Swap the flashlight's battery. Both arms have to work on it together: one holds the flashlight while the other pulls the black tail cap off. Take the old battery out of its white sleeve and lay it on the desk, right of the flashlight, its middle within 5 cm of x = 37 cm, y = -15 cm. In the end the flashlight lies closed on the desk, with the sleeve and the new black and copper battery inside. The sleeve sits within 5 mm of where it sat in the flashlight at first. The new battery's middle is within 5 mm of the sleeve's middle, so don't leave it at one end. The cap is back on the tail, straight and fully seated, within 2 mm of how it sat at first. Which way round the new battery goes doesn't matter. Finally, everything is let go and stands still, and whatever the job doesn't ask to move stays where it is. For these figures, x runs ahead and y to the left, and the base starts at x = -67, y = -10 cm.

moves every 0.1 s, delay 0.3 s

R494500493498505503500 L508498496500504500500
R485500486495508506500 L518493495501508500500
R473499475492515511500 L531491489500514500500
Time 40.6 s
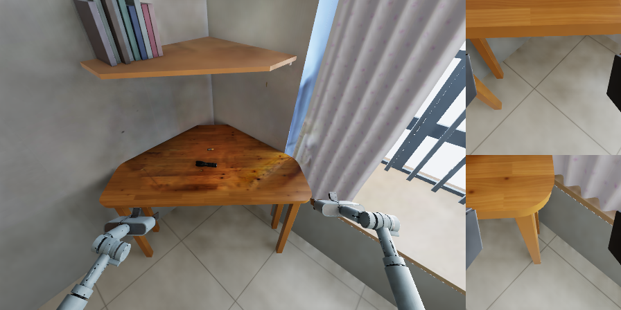C541 R608694397501570572600503496088e607652253 L407703384504568574600499496087e394653239 E500541

R466498466490522514500 L542489484500520500500
R459498461488524517500 L548487481501523501500
R456497458487526519500 L551486479500525501500
R456497459487527518500 L552486479500525501500
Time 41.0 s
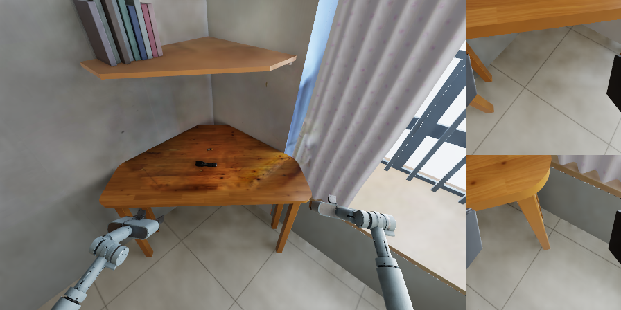C541 R600694387506578563595515472088e595652252 L419701379518568571597499476087e385652239 E500541

R455497458487527518500 L552486480500525501500
R455497458487527519500e467491497 L553487479500526501500
R456497458487527519500e477493496 L553487480501526501500
R459498458487526518500 L553489480500525501500
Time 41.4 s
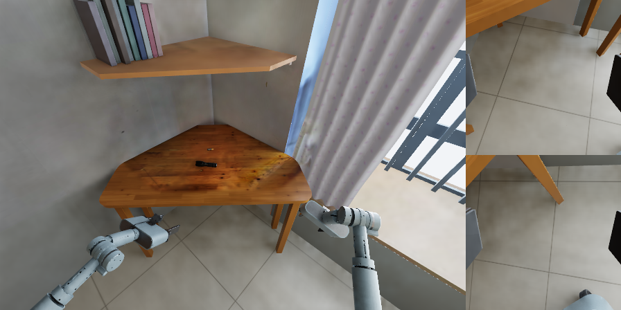C541 R580694365503592540562530427088e571648251 L445696368545569556578500437087e368646248 E500541

R458498458487527518500 L553490480500525501500
R457498457486527519500e477491487 L554491480500525500500
R457498457487527519500e485494483 L554492480500525500500
R463499461488525516500 L554493480500526501500
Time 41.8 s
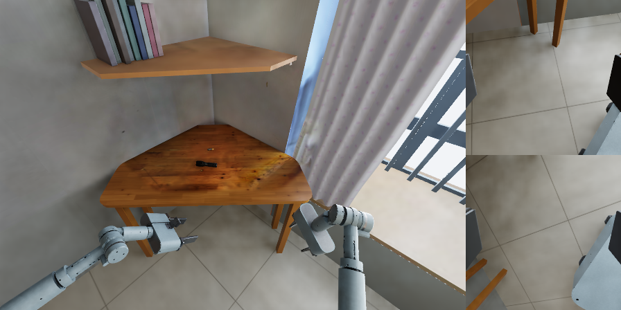C541 R565694349492597523522525406088e559644248 L466693359561570537552501414087e362640263 E500541

R465499464489522515500 L554494480500526501500
R474498474492515511500e499500482 L555494481500525500500
R483499483495509507500e506504487 L555495480500525500500e549500533
R493500492498504503500 L551494481500523500500e554504525
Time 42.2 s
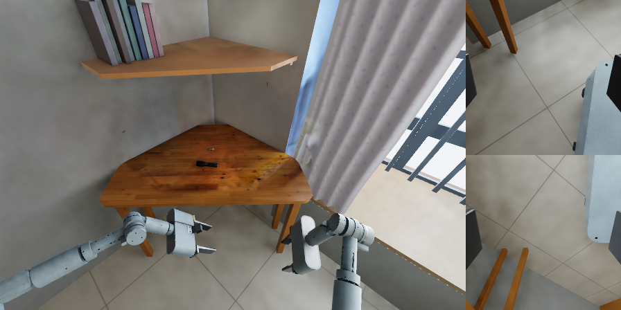C541 R547694330471595511476504403088e551641240 L491692347569572506509500400087e371635284 E500541

R497499497 L549493483500520499500
R498498500e519510499 L535495489500514500500
R498499500e526514499 L523496493500509500500e532502505
L512496497500505499500e520505497
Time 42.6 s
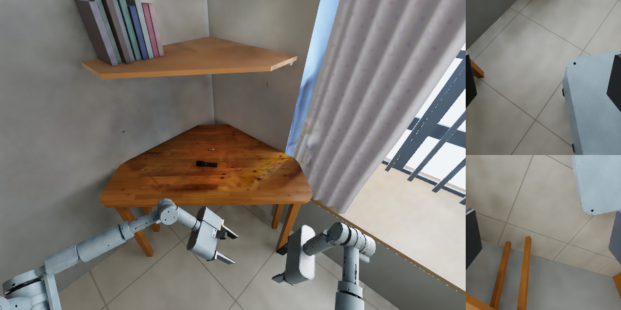C541 R544694327467594510469499405088e552642237 L512691338567572483476500403087e388634295 E500541

L506496500
L501498501
L501498500
L501498500
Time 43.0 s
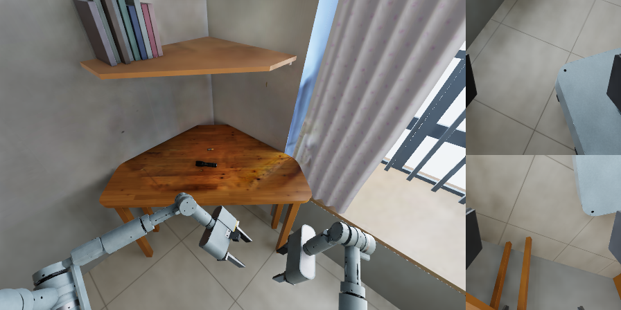C541 R545694327468594510470500405088e556644237 L516691336566572478469499405087e397634298 E500541

L501498500
hold
hold
hold
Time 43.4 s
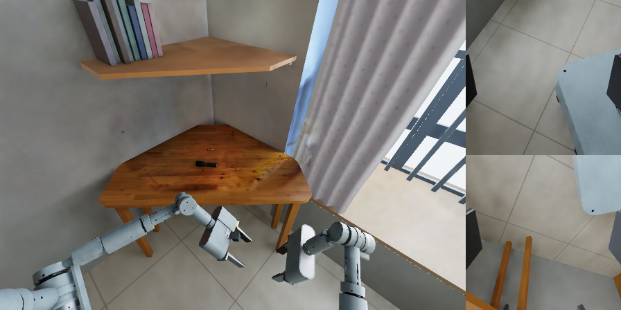C541 R544693327468594510470500405088e556644237 L516691336566572478469499405087e397634298 E500541

hold
B505501501
B510501502
B515502503
B518503503
B519503504
B519503504
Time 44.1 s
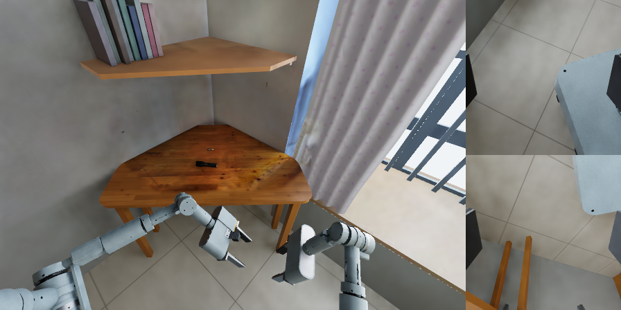C541 R544693329468594510470500405088e557645238 L516691338566572478470499405087e396634299 E500541

B519503504
B519503504
B519504503
B520504503
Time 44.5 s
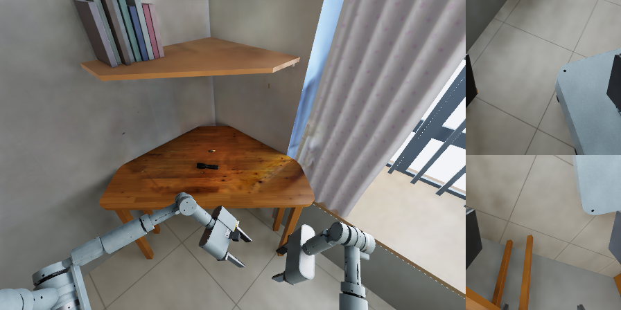C540 R543693324468594510471500404088e557644234 L514690333566572479471499404087e396634292 E500541

B520504504
B520503504
B519503504
B519503504
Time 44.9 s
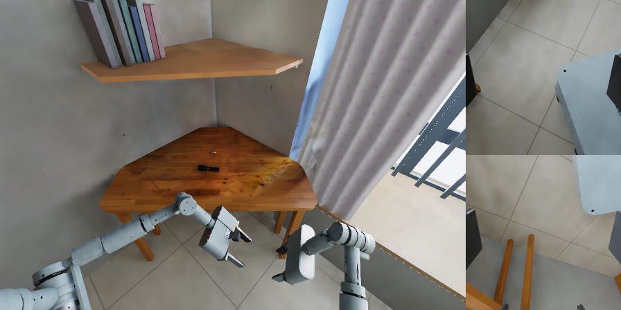C541 R541695323468594510470500405088e553647232 L512692333566572478469499405087e393636293 E500541

B519503504
B519504504
B519504504
B519504504
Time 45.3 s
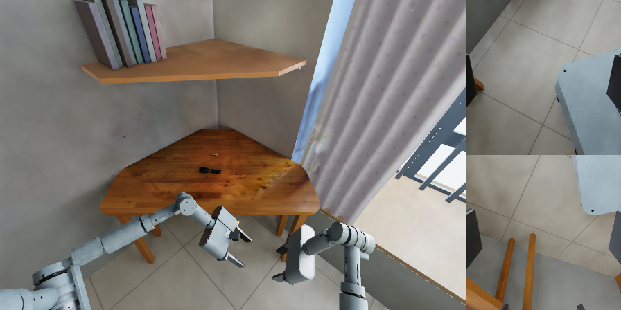C541 R542694325468594510470500404088e555645234 L513691334566572479470499405087e394635294 E500541

B519503503
B520503503
B520503504
B520503504
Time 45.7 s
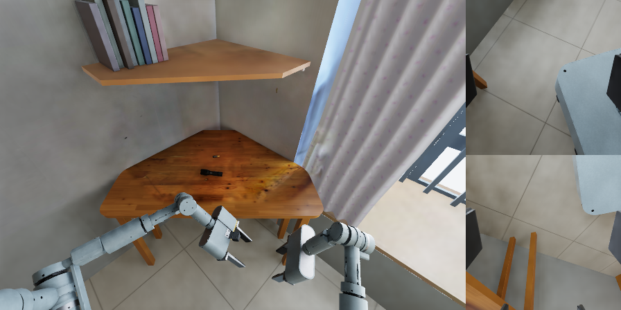C541 R542694322468594511469500405088e554645232 L514691332566572478469499405087e394635293 E500541

B519503504
B519504504
B519504504
B519504504
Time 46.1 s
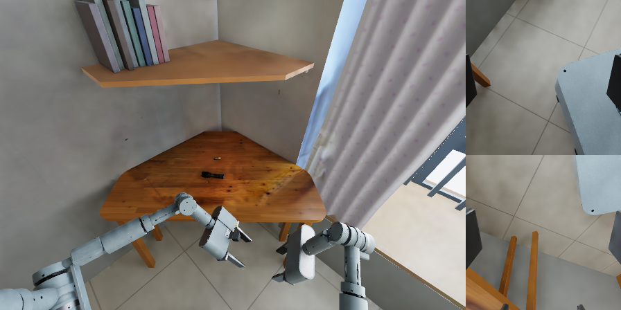C541 R541693326468594510470500404088e555644236 L513690335566572479470499405087e394634295 E500541

B519503504
B519503503
B519503503
B520503504
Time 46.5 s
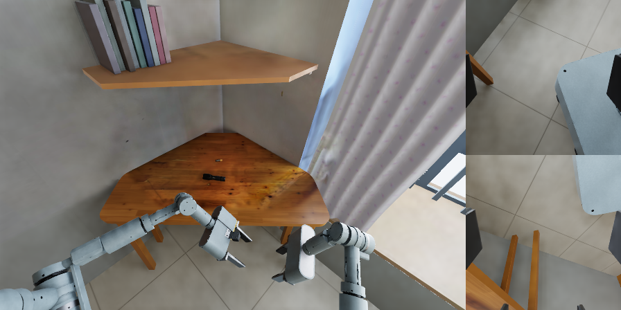C541 R540689320468594510470500405088e553641229 L512687329566572479470499405087e393630289 E500541

B520504504
B520504504
B519504504
B519503504
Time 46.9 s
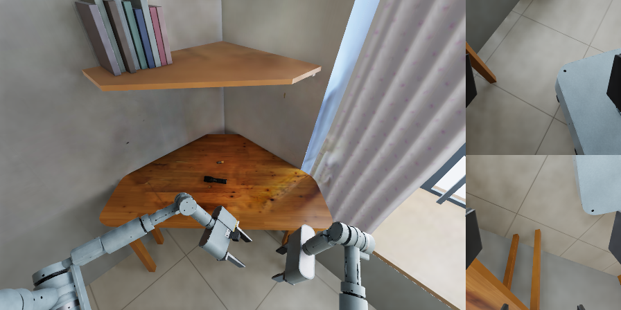C540 R541694325468594510470500405088e554645234 L513691335566572478470499405087e394635295 E500541

B519503504
B519503504
B520503504
B520503503
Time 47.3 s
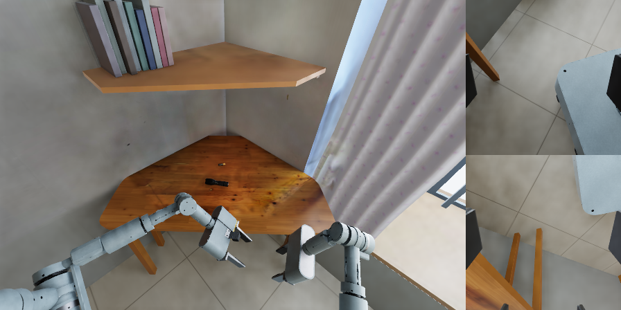C542 R545693321468594510470500405088e558644230 L516690330566572479470499405087e397634291 E500541

B520503503
B519503504
B519504504
B519504504
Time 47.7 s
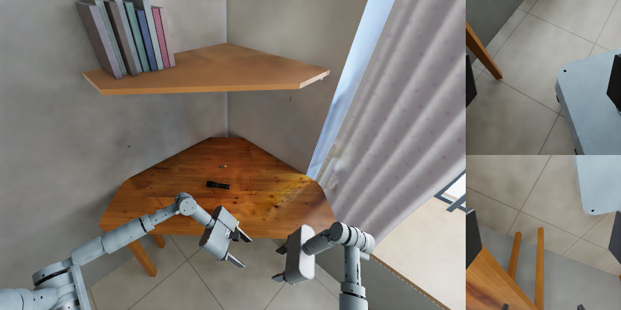C541 R543693324468594510470500405088e555644233 L514690333566572478469499405087e395634294 E500541

B519504504
B519503504
B519503504
B519503504
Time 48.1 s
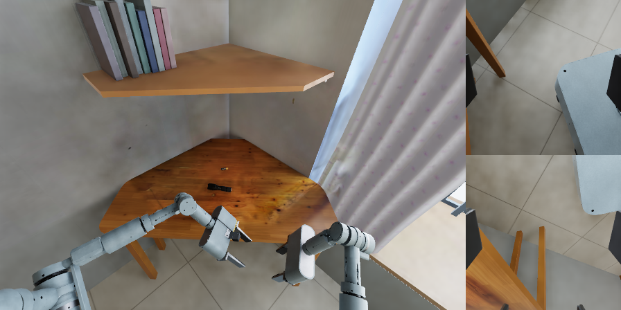C540 R540690326468594510471500404088e554641235 L512687335566572479470499404087e393631295 E500541

B520503503
B520504503
B520504504
B519504504
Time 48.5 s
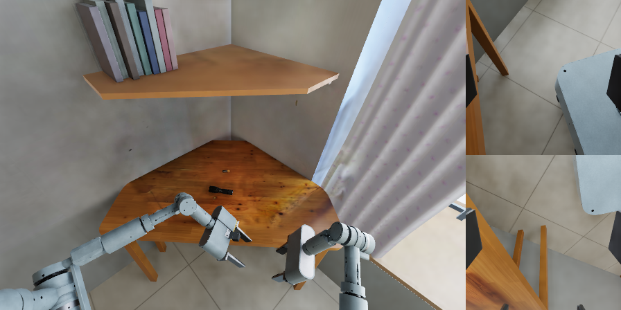C541 R542692325468594510470500405088e554643234 L513689334566572478469499405087e394633295 E500541

B519503504
B519503504
B519503504
B519503504
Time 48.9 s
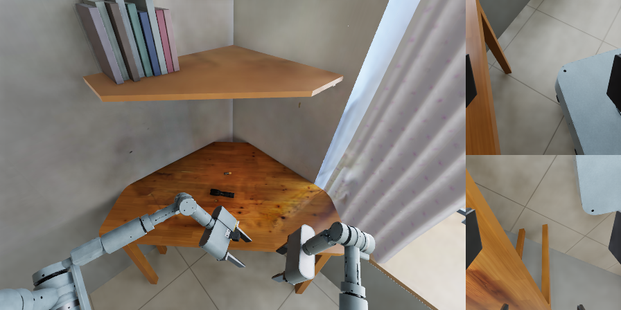C539 R541690325468594510470500405088e553641235 L513687335566572478469499405087e393631296 E500541

B519503504
B520503504
B520503503
B520504503
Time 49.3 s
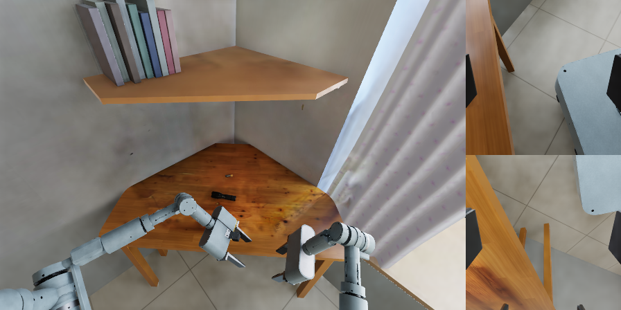C541 R544693321468594510471500404088e558644231 L515690330566572479471499404087e396633289 E500541

B519504504
B519504504
B519503504
B519503504
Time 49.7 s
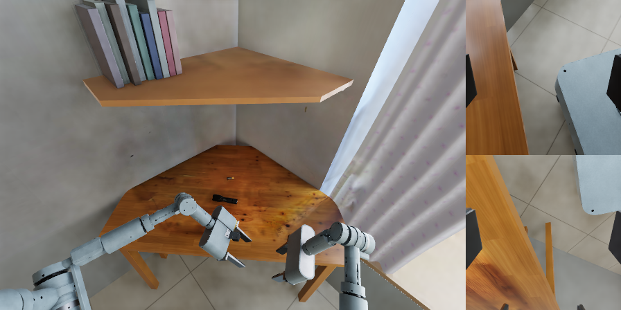C541 R541693326468594510470500404088e554644235 L512690335566572479470499405087e393634295 E500541

B520503504
B520503504
B520503504
B519503503
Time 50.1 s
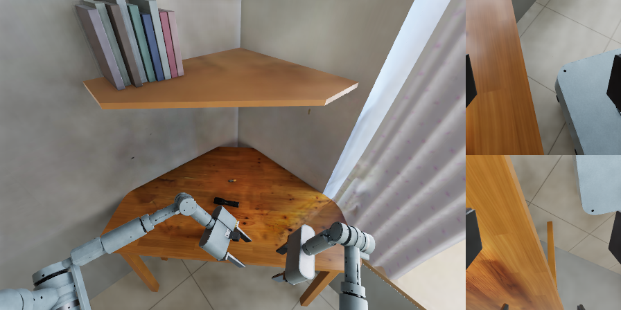C540 R542694325468594510470500405088e555646234 L514692334566572478469499405087e395635295 E500541

B519503503
B519504504
B519504504
B519504504
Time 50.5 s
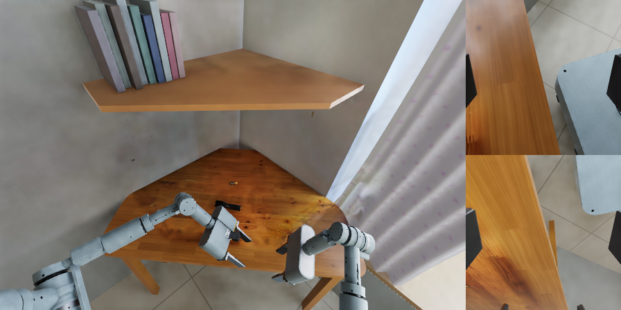C542 R539695321468594511469500405088e550646230 L511692331566572478468499405087e391635293 E500541

B520503504
B520503504
B520503503
B519503504
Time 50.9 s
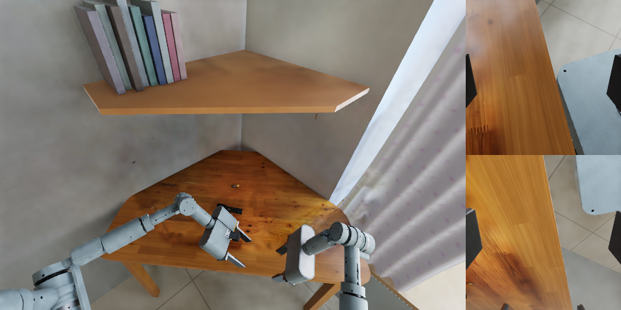C541 R540695326468594510470500404088e554646235 L512692335566572479470499405087e393636295 E500541

B519503504
B519503504
B519503504
B519503504
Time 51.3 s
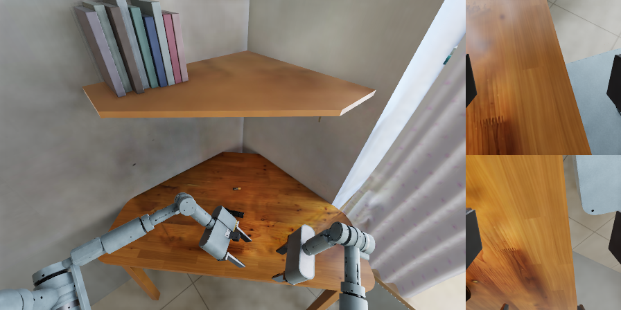C541 R541693324468594510470500405088e554644233 L512690333566572479470499405087e393634294 E500541

B519504504
B520504503
B520504503
B520503504
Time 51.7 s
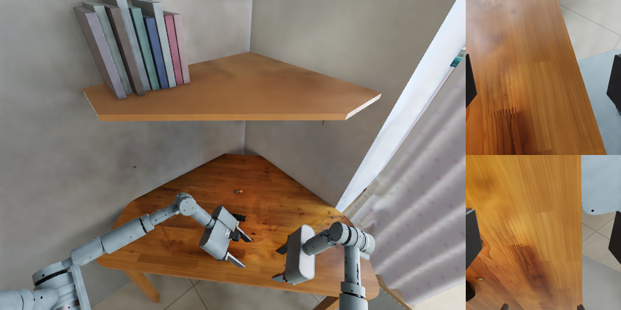C541 R543695324468594510471500404088e557646234 L514692333566572479471499404087e396636293 E500541

B520503504
B519503504
B519503504
B519503504
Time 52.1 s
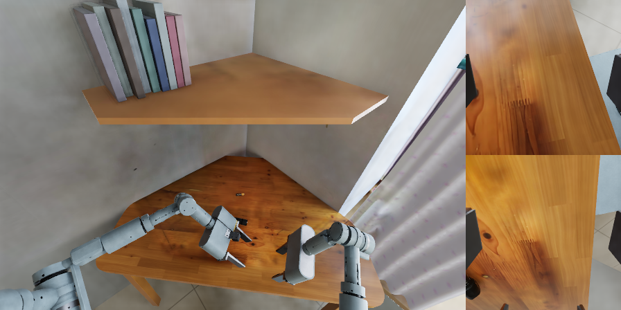C541 R542696323468594511469500405088e554647232 L514693332566572478468499405087e394637294 E500541

B519503504
B519503504
B519503504
B520503503
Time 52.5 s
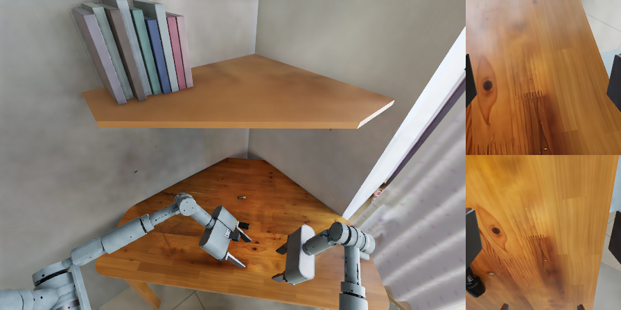C541 R542694324468594511469500405088e554645233 L514691334566572478468499405087e394634296 E500541

B520504503
B520504503
B520504504
B519503504
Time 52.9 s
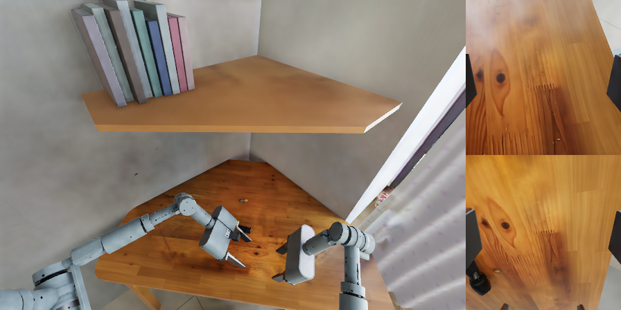C541 R540692321468594511469500405088e552643230 L512689330566572478469499405087e392633292 E500541

B519503504
B519503504
B519503504
B519503504
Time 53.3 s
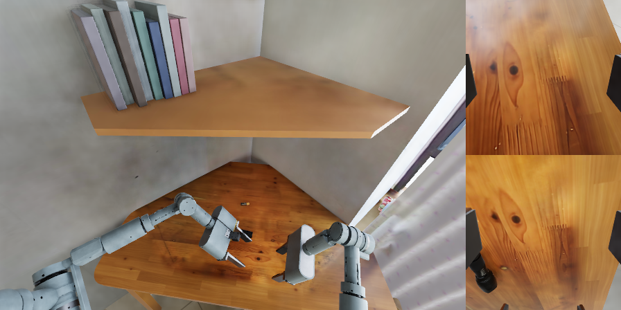C541 R540694324468594510470500405088e553645233 L512691333566572479470499405087e393635293 E500541

B519503504
B520503504
B520503504
B520503503
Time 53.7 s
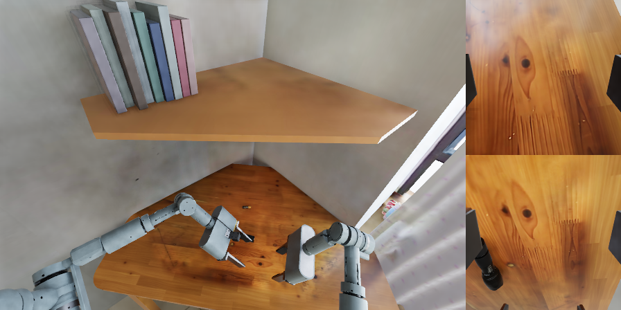C541 R539692326468594510470500405088e552644235 L511690335566572478470499405087e392633295 E500541

B520504504
B519504504
B519504504
B519503504
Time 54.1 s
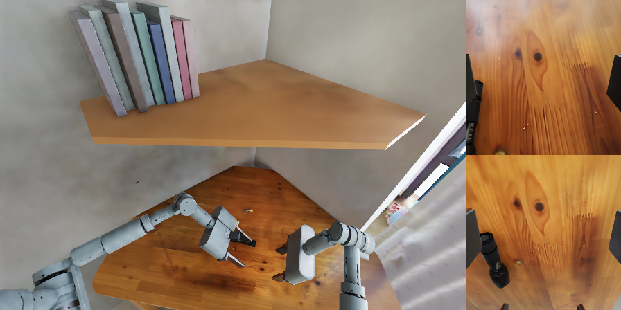C541 R539693324468594510470500405088e552644233 L511690333566572479470499405087e392634293 E500541

B519503504
B519503503
B520503503
B520503504
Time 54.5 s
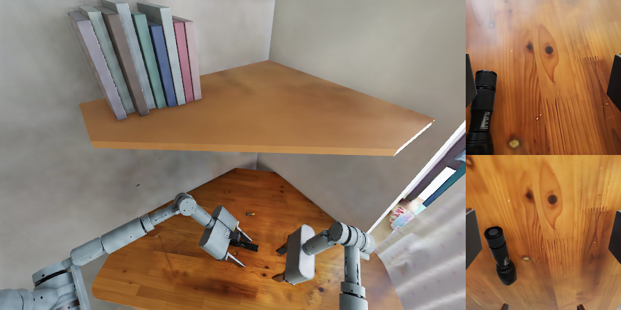C540 R540694325468594510470500405088e553645234 L511691334566572479470499405087e392634294 E500541

B520503504
B520503504
B519503504
B519503504
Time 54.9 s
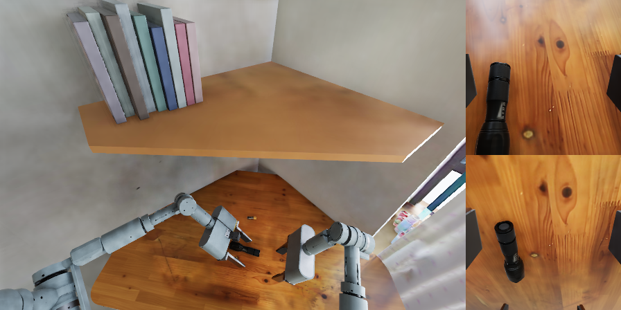C541 R542695323468594510471500404088e555646232 L514692332566572479470499405087e395635292 E500541

B519503504
B519503504
B519504504
B515503502
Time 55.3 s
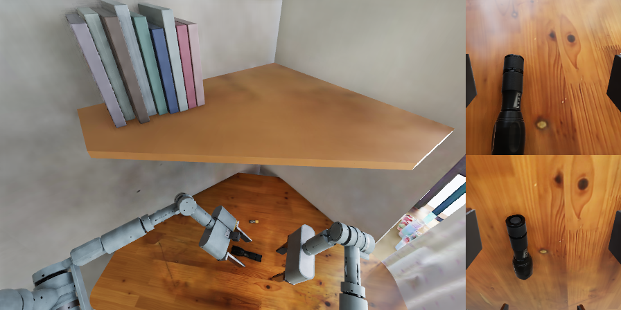C541 R539696322468594511469500405088e552647231 L511693332566572478469499405087e392637293 E500541

B510502501
B505501501
hold
hold
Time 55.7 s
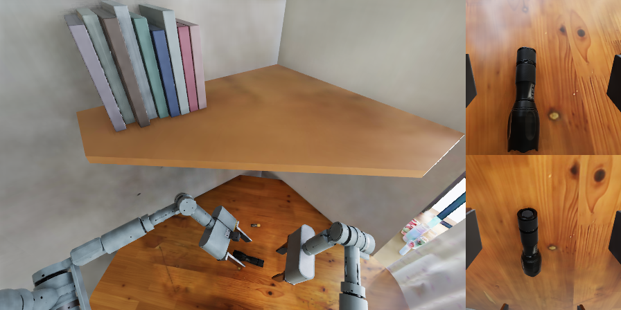C540 R541691329468594510471500404088e555642238 L513688338566572479470499405087e394632297 E500541

hold
E422594
E422594
E469547
E497509
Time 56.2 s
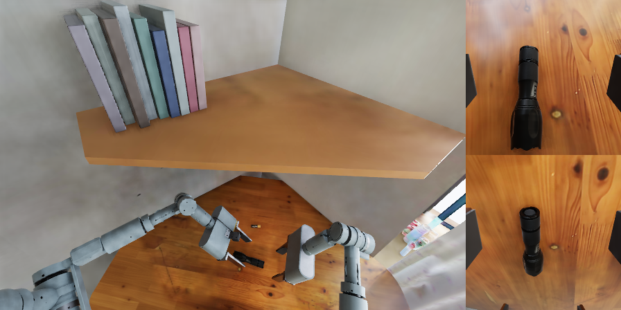C541 R545695320468594511469500405088e557646229 L517692329566572478469499405087e397636291 E494548

hold
hold
R493507503500500500460 L504508503500500500466
R487514506500500500460 L509516505500500501466
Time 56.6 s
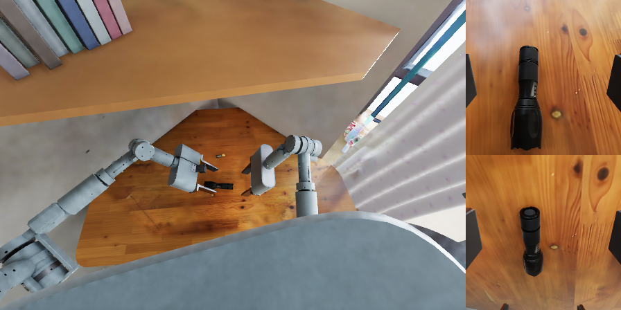C559 R516689328466594502495500400088e551640244 L486686330569572496494499400087e381630263 E485560

R478522509500500500476e512507512 L514526507500499501483
R472529512500500500494e516509518 L518534510e534509499
R480525510 L515528507e531508498
R486517507 L512518504
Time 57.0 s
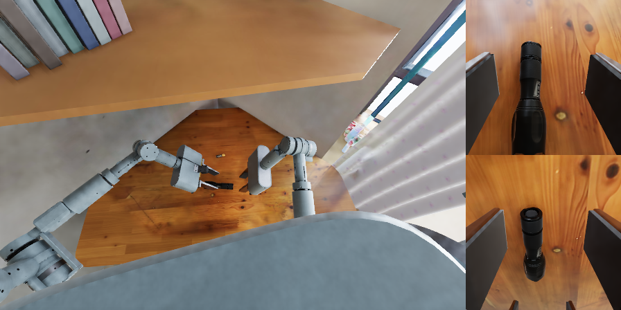C559 R509695330465594502494500400050e552641245 L489693332569573496495500400056e386631263 E485560

R492508503e509504510 L506508502
R498501500e510505507 L502501500
R502501501
hold
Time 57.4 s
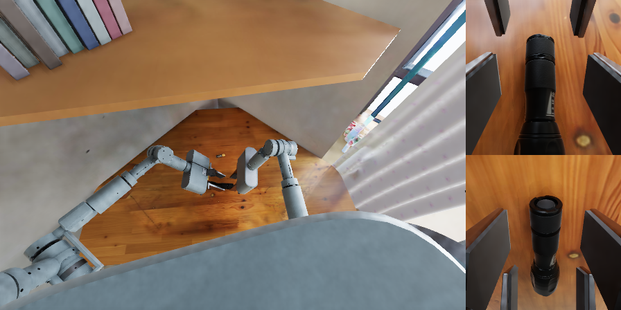C560 R502703334466594502495500400048e555643250 L494703334568573496495499400054e394633263 E485560

hold
R500505501 L501509501
R499511501 L503518502
R500515499e517507507 L503518501
R500516499e522508509 L501516500
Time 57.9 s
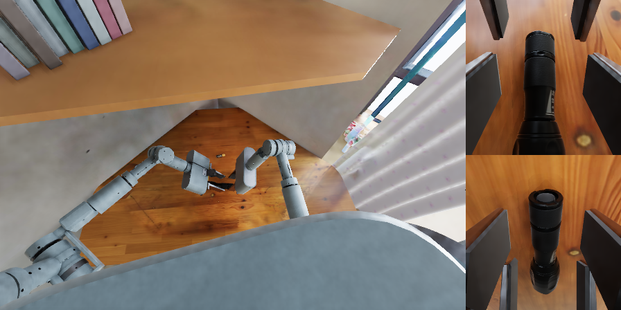C560 R503704334466594502495500400048e558644251 L494704334569573496495500400054e395633263 E485560

R503514501 L500508500
R501511500
R500506499
Re506502504
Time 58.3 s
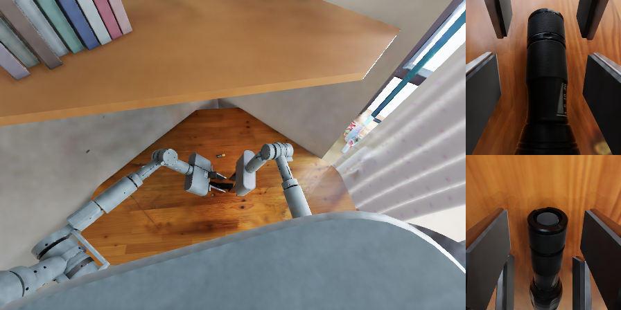C560 R503710334466594502495500400048e563646252 L494711335568573496495499400054e398633264 E485560

Re506502505
hold
hold
hold
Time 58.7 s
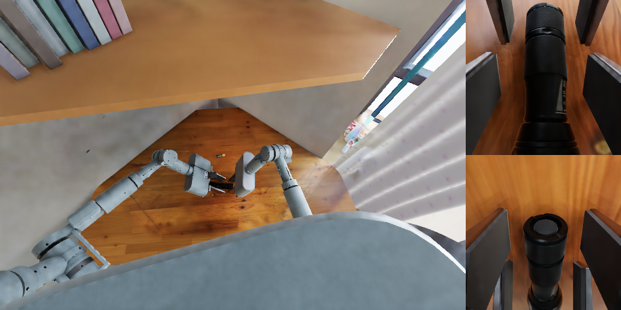C560 R503712334466594502495500400048e564646253 L494711335568573496495499400054e398633264 E485560

R500500500500500500460 L500500501501500500460
R500500500500500500460 L500500501500500500460
R500500500500500500471 L500500500500500500463
R499500500500500500474e506502504 L500500501500500500475
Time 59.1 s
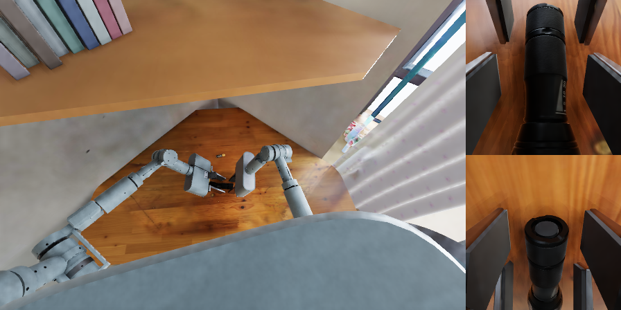C560 R503712334466594502495500400030e565646253 L495710335569573497495500400037e398633264 E485560

R500500500500500500474e506502504 L499500500500500500475
R501500501500500500474 L500499500500500500475
R500498500 L500499500
R500497500 L500498500
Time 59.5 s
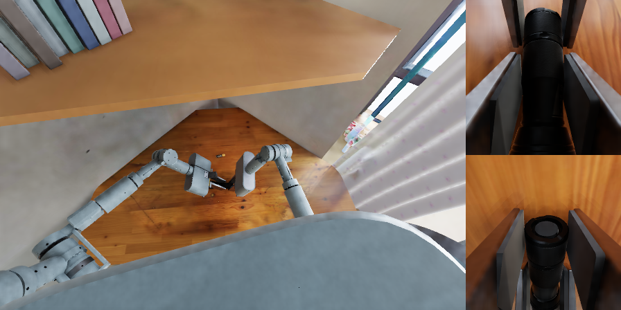C560 R503712335466594502494500400028e566647254 L495710335569573496495500400026e398632264 E485560

R500497500 L499496500
R501496500e511503507 L499495500
R502496500e514504508 L498496500
R504496501 L497496500
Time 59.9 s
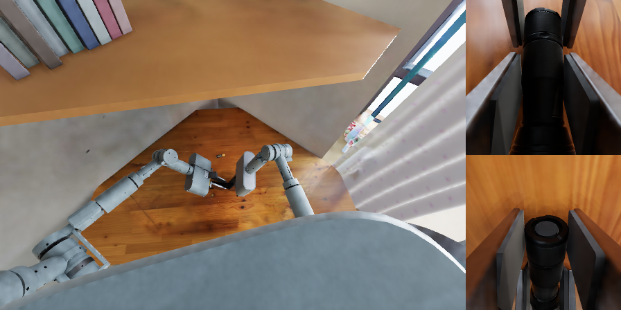C560 R504711334466594502494500400028e567647254 L495709335569573496495499400026e398633264 E485560

R505497500 L496497500
R505499500 L495498500
R506500500 L493499501
R508501500 L492500501
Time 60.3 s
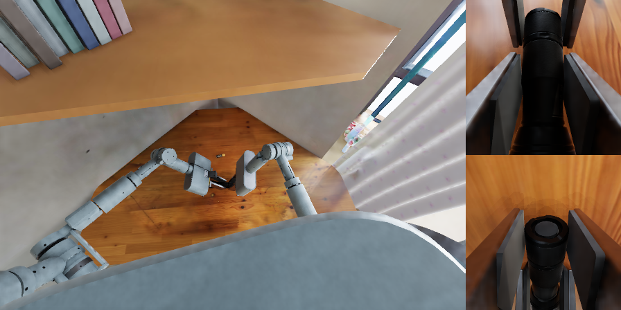C560 R504708334465594502495500400028e569647255 L495707335569572496495499400026e397633264 E485560

R515501499e516503502 L488502495501500505490
R519500497e519504500 L485503489501500510490
R521502490500499498490 L485502487500500511490
R521503483499499496490 L486502487500500510490e500507489
